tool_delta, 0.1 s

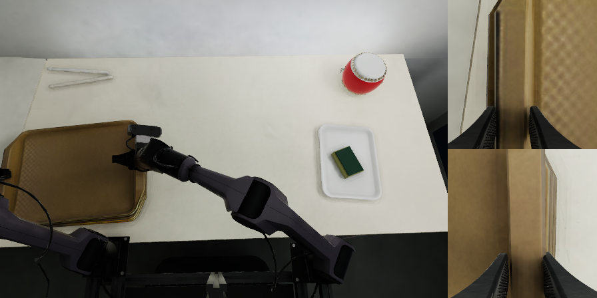R -234 833 281, -40 89 23, 92 39 10, 25. L -644 851 241, 13 94 31, 98 -16 10, 27. Camera 942, 2 93 36, 100 -2 0

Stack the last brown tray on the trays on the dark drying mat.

R487504518499499502475 L501493511503501503473
